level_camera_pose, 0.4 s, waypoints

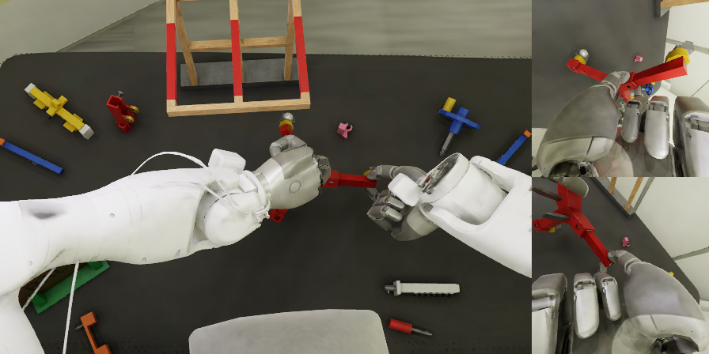R 184 895 296, -67 45 59, 3 -78 63, 11, tips -44 -82 193, -43 -99 194, -28 -73 100, -8 -77 94, 10 -85 84. L 62 860 318, 15 72 67, 89 -40 23, 19, tips -47 79 192, -46 107 191, -28 77 99, -7 79 94, 11 85 83. Camera 1015, 0 95 32, 100 0 0
R546724324433545559503422563011t500500500i500500500m500500500r500500500l500500500 L516715329515572567589460523019t500500500i500500500m500500500r500500500l500500500

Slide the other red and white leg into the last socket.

R546723324433545559503422563026t497506503i499496502 L516715329515572568589460523000
